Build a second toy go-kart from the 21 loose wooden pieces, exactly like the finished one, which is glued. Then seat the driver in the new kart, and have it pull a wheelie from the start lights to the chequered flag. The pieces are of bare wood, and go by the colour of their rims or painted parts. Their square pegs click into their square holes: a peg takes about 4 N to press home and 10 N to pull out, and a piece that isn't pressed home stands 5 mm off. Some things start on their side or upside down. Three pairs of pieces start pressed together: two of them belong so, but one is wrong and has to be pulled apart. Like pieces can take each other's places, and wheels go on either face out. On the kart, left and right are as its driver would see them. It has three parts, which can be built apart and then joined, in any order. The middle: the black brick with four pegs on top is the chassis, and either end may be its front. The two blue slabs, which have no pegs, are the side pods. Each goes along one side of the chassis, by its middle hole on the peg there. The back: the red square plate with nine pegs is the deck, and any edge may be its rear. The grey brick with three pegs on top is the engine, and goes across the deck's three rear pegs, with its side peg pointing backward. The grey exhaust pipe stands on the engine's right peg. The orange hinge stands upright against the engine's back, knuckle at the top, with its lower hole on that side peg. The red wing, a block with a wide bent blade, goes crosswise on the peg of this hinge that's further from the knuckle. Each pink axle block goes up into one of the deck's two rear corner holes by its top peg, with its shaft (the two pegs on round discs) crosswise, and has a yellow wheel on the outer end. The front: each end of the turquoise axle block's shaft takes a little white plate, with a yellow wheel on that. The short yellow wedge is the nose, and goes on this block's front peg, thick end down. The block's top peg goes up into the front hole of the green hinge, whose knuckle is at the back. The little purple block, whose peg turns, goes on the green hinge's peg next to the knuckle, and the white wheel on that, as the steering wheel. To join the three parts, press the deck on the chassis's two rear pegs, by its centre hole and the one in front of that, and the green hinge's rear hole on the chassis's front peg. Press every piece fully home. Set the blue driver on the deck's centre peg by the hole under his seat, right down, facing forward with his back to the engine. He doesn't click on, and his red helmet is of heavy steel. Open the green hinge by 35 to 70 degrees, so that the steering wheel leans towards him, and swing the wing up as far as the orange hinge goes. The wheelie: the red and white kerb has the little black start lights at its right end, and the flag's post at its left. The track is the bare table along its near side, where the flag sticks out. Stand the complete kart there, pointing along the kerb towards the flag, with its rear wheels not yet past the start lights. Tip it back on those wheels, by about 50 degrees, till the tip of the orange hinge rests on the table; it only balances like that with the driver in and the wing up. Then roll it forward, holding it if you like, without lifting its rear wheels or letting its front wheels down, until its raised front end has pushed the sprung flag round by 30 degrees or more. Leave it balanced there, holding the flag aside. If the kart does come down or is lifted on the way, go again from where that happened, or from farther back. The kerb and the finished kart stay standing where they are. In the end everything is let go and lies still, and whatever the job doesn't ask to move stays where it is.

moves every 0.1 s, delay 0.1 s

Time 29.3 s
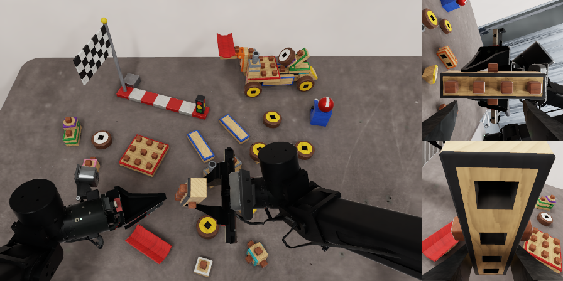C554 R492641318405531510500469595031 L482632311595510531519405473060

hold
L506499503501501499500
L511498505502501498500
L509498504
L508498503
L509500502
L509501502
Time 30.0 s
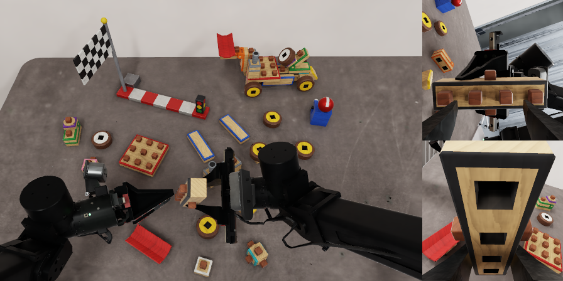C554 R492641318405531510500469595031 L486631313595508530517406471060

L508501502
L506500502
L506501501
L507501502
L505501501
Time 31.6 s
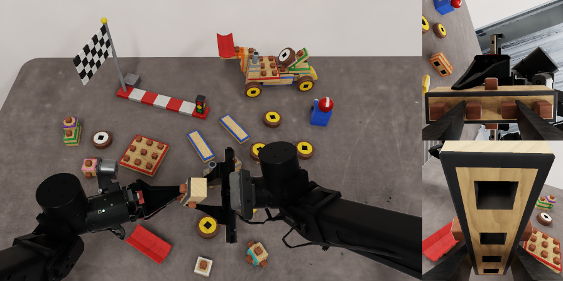C554 R492641318405531510500469595031 L490632315595508531517406471045

L500500498500501500487
L500500498500501500487
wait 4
R500500499500499500519
R500500500500499500519
R500501501500500500512
R501503501 L499500505
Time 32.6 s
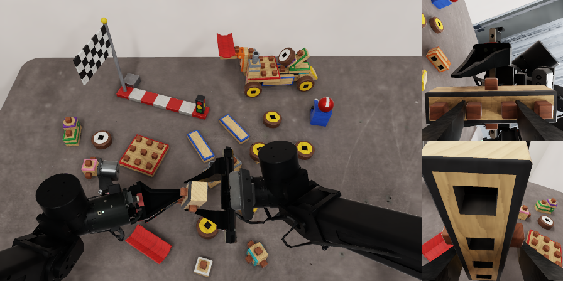C554 R491640317405530509499469595047 L491632313596508528516406471045

R502503501 L499500505
R502503501 L499500504
R501503501 L500500503
R501503501
R501502501
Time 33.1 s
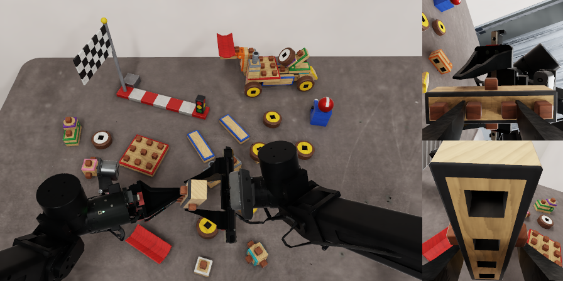C554 R491641318405530509499469595048 L490632314595508530517406472045

R509498499
R516495498
R523491496
R527490494
R539490499493505495500
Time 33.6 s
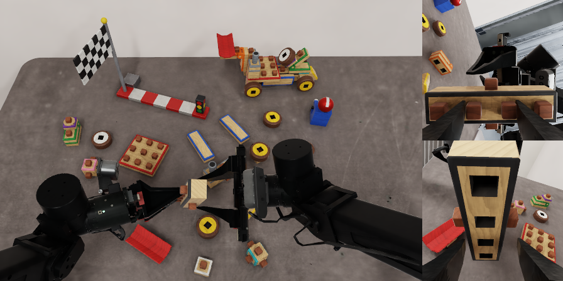C554 R498639318405531511501469595048 L490632314595508530517406471045

R548490505487511490500
R535502527479520484500
R519516544473526480500
R504527553474530481500
R495530551477530484500
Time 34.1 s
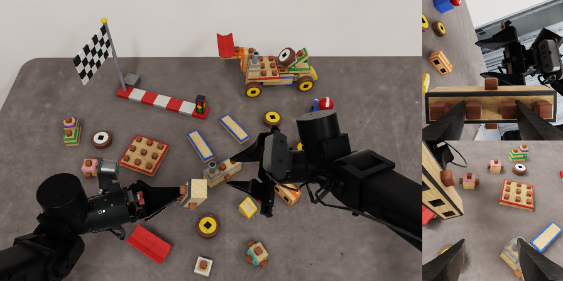C554 R513639331420555525524491597048 L490632314595508530517406471045

R487530551481530487500
R484530551484531488500
R482532549487531489500
R481533547488531489500
R482539543490531490500
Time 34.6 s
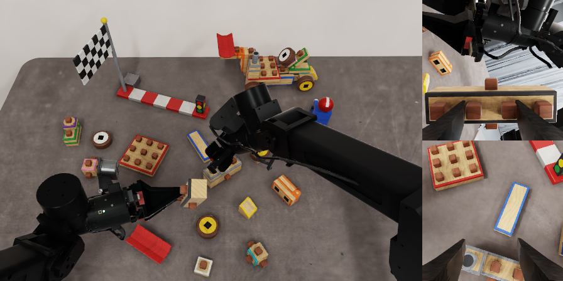C554 R504654356451579538565503576048 L490632314595508530517406471045

R484543538491532490500
R491537523494522493500
R497527510497512497500
R500511505500505500500
R499502505
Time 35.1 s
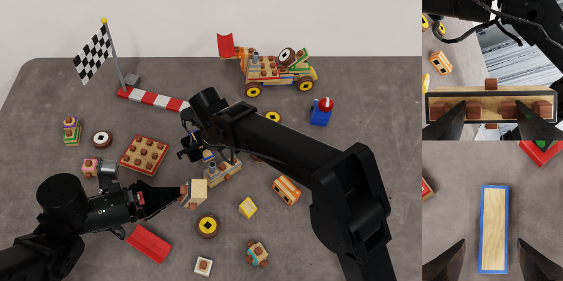C554 R498670367475587542586500551048 L490632314595508530517406471045

R499500504
R500501502
hold
hold
hold
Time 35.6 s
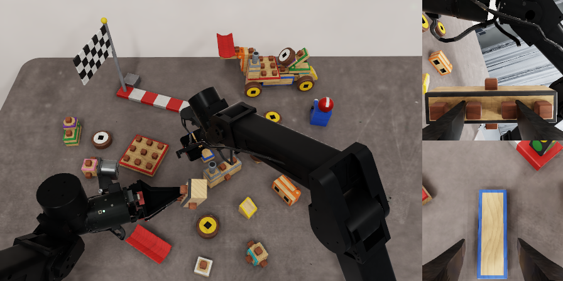C554 R498670368475586544587500549048 L490632314595508530517406471045

hold
R499505503500500499500
R498508506501501499500
R499506505
R498503504
R497502505
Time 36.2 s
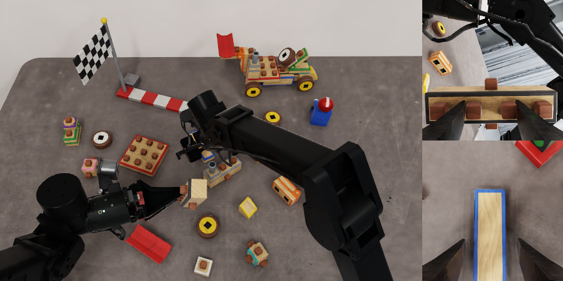C554 R498674370477587544587499549048 L490632314595508530517406471045

R497504505
R497505504
R497504504
R497503505
R498501504
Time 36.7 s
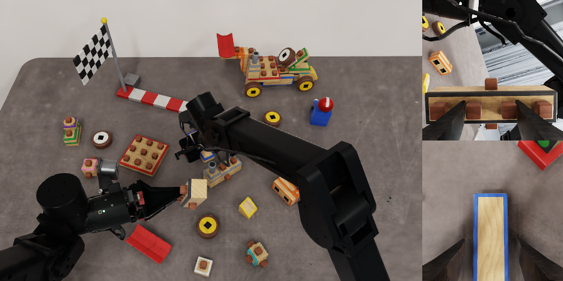C554 R497676371477587544587499548048 L490632314595508530517406471045

R499500502
R499499502501500500491
R499499502500500500491
R500499501500500500495
hold
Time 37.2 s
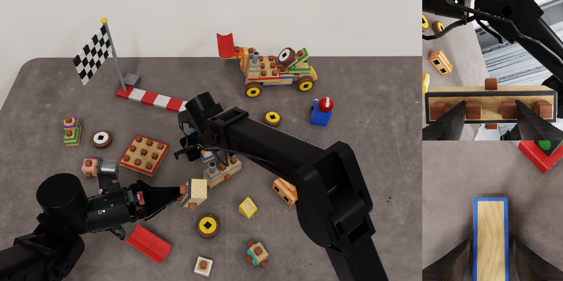C554 R496677372477586545588499548040 L490632314595508530517406471045

hold
hold
R500499500500499500478
R500499500500499500478
R500499500500500500488
R500499500500500500488
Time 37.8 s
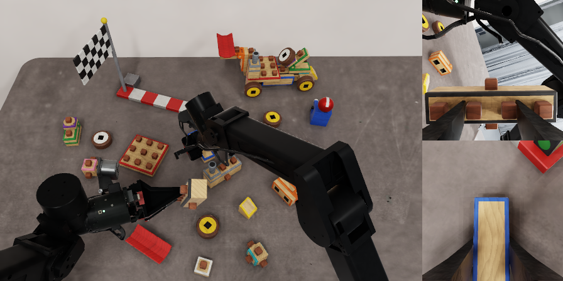C554 R497677372477586544588499548031 L490632314595508530517406471045

R500499500500500500488
R499499500
R500499500
R499499500
hold
R499492500 L504501505502506508490
R499484500 L507502509505512515490
R501469499497501504490 L512507515507520522490
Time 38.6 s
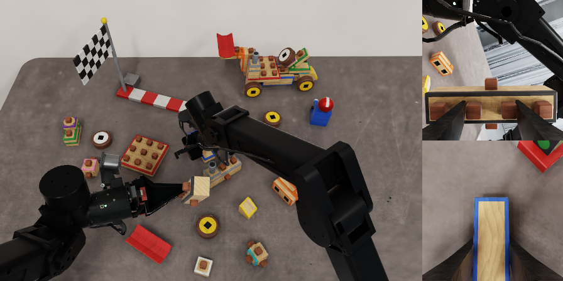C554 R497676372477587544588499548031 L492631317596512527521408467045

R503460498494503509490 L516514518507525526490
R515454491485507518490 L516516518507529526490
R526454484478511524490 L515516514506531526490
R532457476471512526490 L510514505504528521490
R534459473468513526490 L504512497502524516490
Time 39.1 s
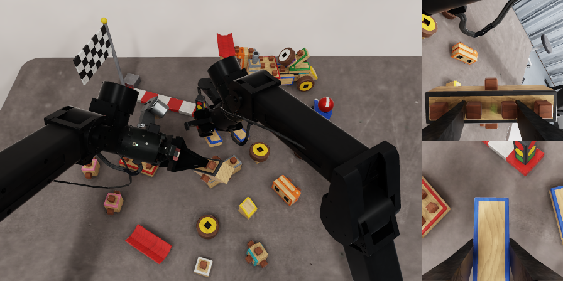C554 R503655369460587530589528537031 L500632331588548494536426444045

R529463464464512525490 L499508493499514509490
R527464459461511524490 L497505491497506504490
R520468450456510522490 L498501494497502501490
R513474443452509521490 L500500496
R491490442459506515490 L500501496
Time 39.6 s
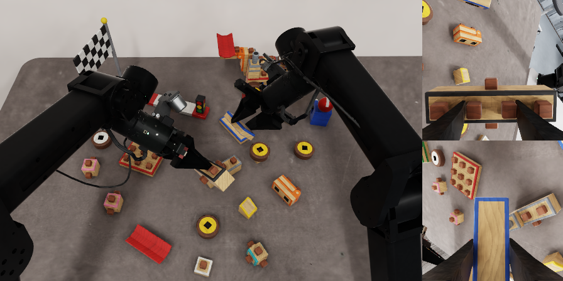C554 R518636354433573492574567489031 L501634331580557481534431436045

R475499447468504511490 L500502496497500500490
R472502465484502506490 L500501497
R479501481494501504490 L500500498
R491500494 L500499498
R497499498
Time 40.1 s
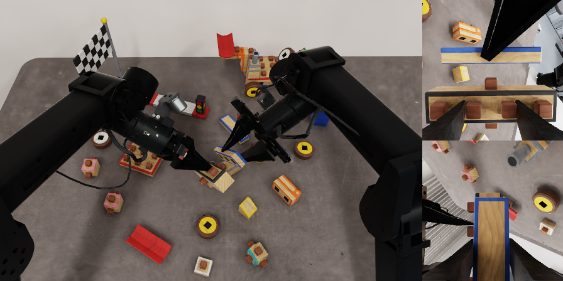C554 R511636336425560473566565462031 L501635330579558480535431437045

R498499498
R499498497
R499498498
R499498497
R499499498
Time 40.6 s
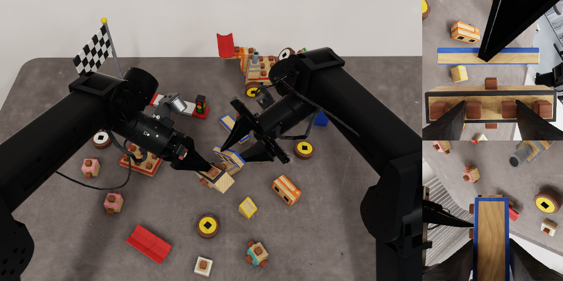C554 R511636336424559473565566462031 L501635330580557480534430437045

hold
hold
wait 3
R498501497
R496502495500501501490
R495502495
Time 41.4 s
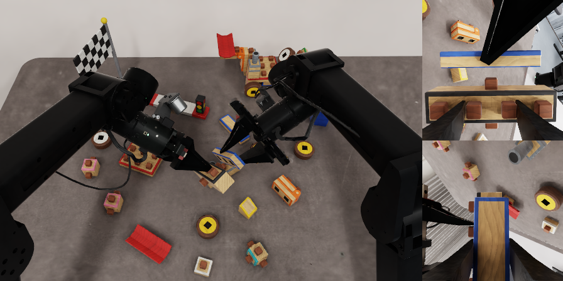C554 R510636335424559472565565461031 L501635330580557480534430437045

R496500499
R497500499
R498501498501500501490
R498501499
hold
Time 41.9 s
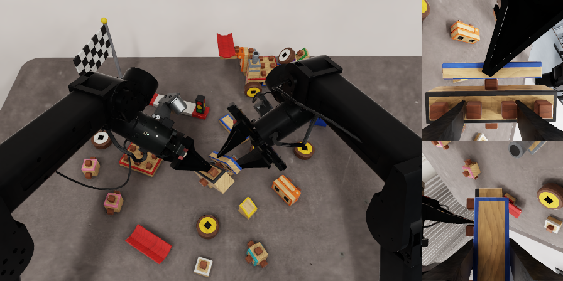C554 R509637333423558472564566460031 L501635330580557480534430437045

hold
hold
hold
R498500499
R497500497499500499490
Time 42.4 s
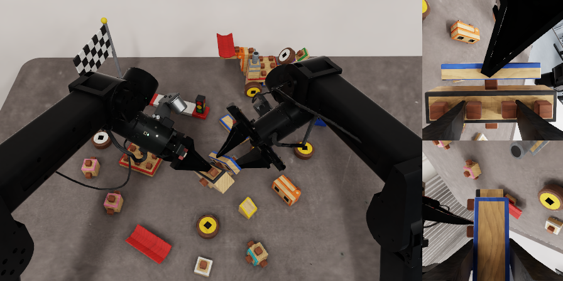C554 R509637333423558473564567461031 L501635330580557480534430437045

R497500498
R499501498
hold
hold
R499501498 L501500502
R496501496 L501499502501500499490
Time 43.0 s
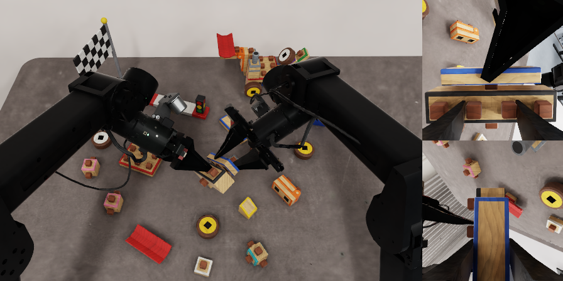C554 R508637332423558472564566460031 L501635330580557480534430437045

R496501495499500500490 L501499503
R495501494 L502498504502500498490
R493501492498499500490 L503497504503500498490
R494501492 L503497504503500498490
R494501493498498501490 L503497505503501498490
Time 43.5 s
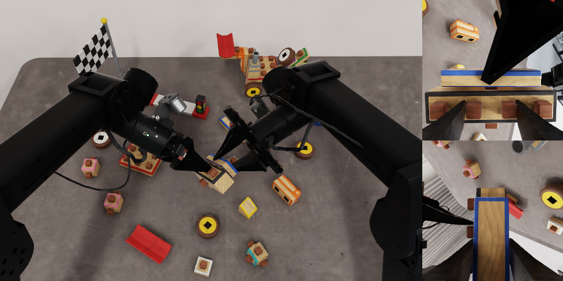C554 R507637332423558474564566460031 L501635329580557479534429438045

R495500494498498501490 L504496505504501497490
R495500494498498501490 L504496505503500497490
R495500494498498501490 L504496505503500497490
R495500493497498501490 L503497504503500498490
R496500494497499501490 L502497503503501498490
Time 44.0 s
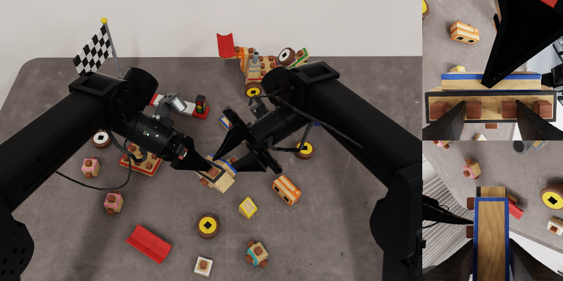C554 R507637332423558474564566461031 L501635330580556480534430438045

R496500494 L502498503
R497500495 L502498502
R497499495 L502498503
R497499495 L502498503
R497499495 L502498503
R497499495 L502498503
R497499495 L502498503
R497499495 L502498503
R497499495 L502498503
R497499495 L502498503
R497499495 L502498503
R498500497499499500490 L501499501501500499490
R500500500500500500490 L500500500500500500490
R500500499500500500519
R499500499500500500519
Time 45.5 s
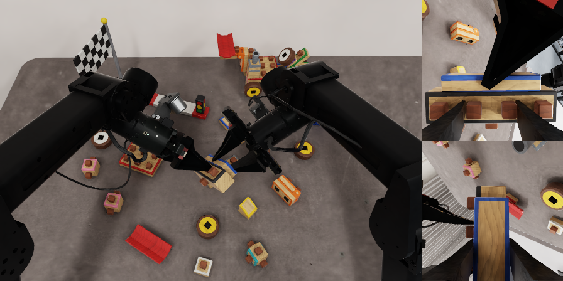C554 R507637332423558473564566461031 L501635330580556480534429438045

R501501501500500500513
R505501508502502499500 L497503495496500503490
R505501508503502499500 L496504495496500503490
R506501509504502499500 L497504495496500503490
R506501508503502499500 L497505496497499503490
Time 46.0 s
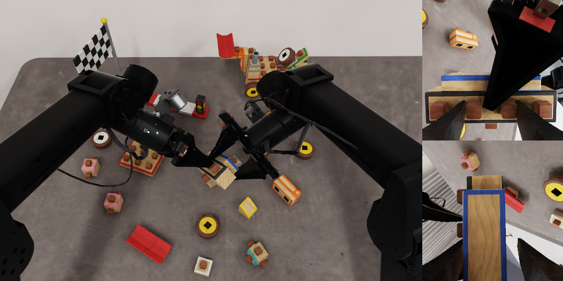C554 R505637329423556470564566459049 L502633331581555481532430436045

R505501506 L498504497
R502500503 L499502499
R507495504
R513490505
R524487510506499498500
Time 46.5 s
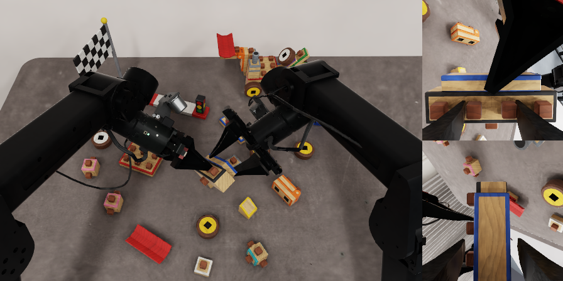C554 R507636332423557473563566460049 L501635330580556480534430437045

R530486513511498497500
R530499530525494492500 L503499496491496503490
R526513544537490487500 L505500493482492507490
R518526553541487484500 L510501488472487512490
R513532556540487483500 L512503485467484515490
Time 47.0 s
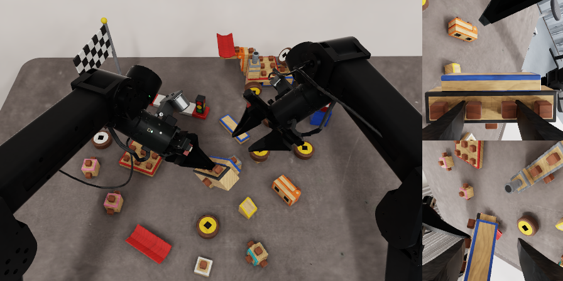C554 R519634345431572491572568490049 L503633329579557478541424449045

R509536556536486481500 L510503486470485514490
R506538555534486479500 L506503490475486513490
R503541552532485478500 L501504496485491508490
R502541551531485477500 L500503499493496504490
R500545546528485475500 L500503501
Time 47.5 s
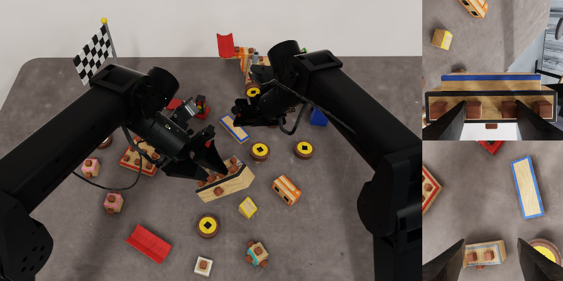C554 R522650368451585520584541535049 L506633324574560471560421487045

R498549542526485474500 L499503501
R497539528517490483500 L499503501
R497527516509495492500 L500503501
R499511509504498497500 L500503501
R499504505
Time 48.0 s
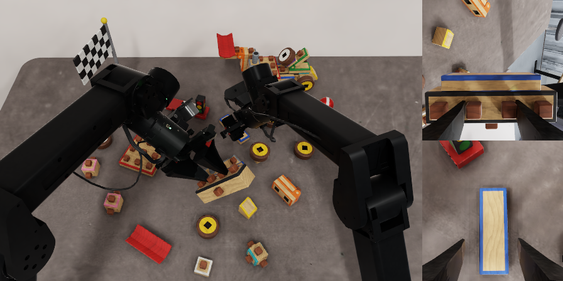C554 R521670382471587540582500558049 L506634324574560470561421490045

R499503502
R498502502
R498502502
R498502502
R498501501
hold
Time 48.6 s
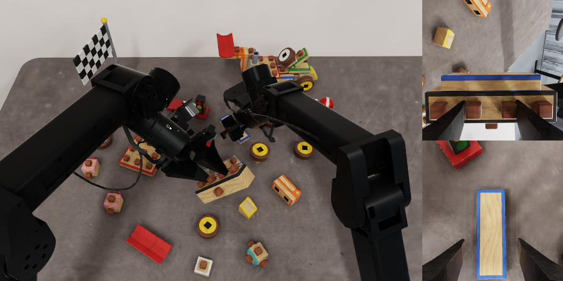C554 R521670383472587541581499558049 L506634324574561470561421490045

hold
R499505503500500501500
R498509504501499502500
R498507503
R498506503
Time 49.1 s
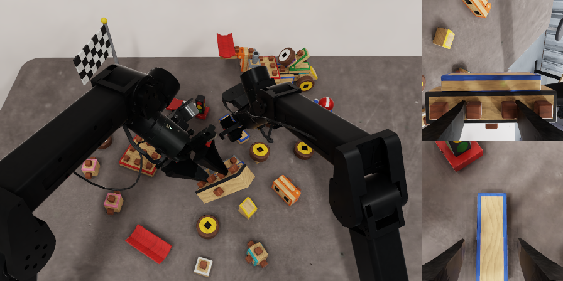C554 R521672384471586542581499558049 L506634324574561470561421490045

R499506503
R498507503
R498506503
R498505503
R498505503
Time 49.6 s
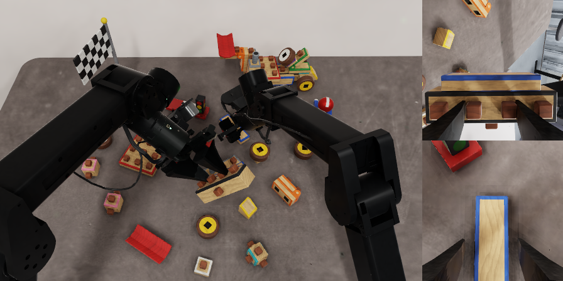C554 R520675385470586542581499559049 L507634324574561470561421490045

R498503502
R499502500
R499500500499500500490
R499500500499500500490
R499501498499500500494
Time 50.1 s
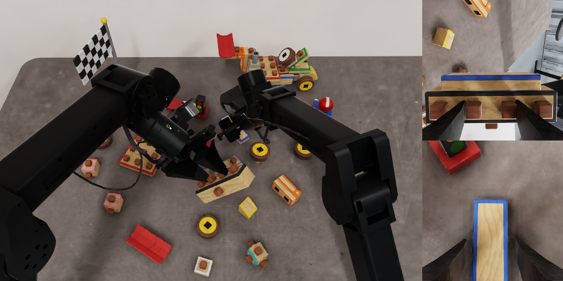C554 R519676387470586542581499559043 L507634324574561470561421490045

R500502497
R500501498
hold
R500499500500500500479
R500499500500500500479
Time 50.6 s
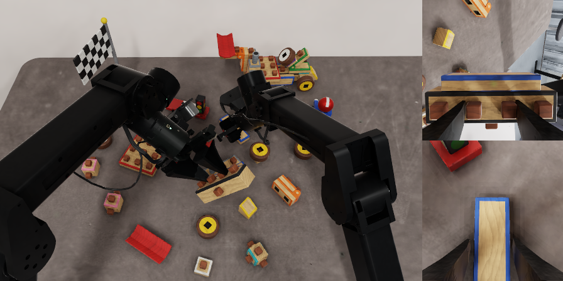C554 R519677386471586541581499559035 L506634324574561470561421490045

R500499500500500500488
R500499501500500501488
R500499501500500501488
hold
hold
hold
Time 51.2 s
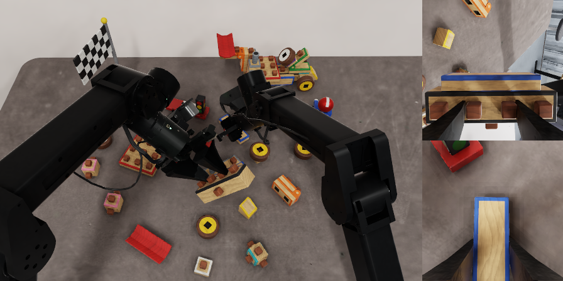C554 R519677386470586541581500559031 L506634324574561470561421490045

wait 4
R500492500
R500484500
R505473493501499498490
R511466486501498496490
R524463475501495493490
R534467465501493491490
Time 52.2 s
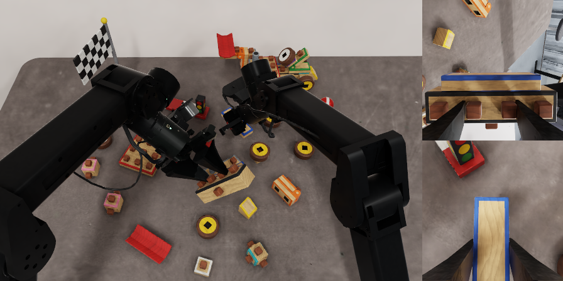C554 R520667384470586542580499560031 L506634324574561470561421490045

R539470460501492490490
R538470460501492489490
R536471458502491489490
R536472456502490488490
R535473455502490488490
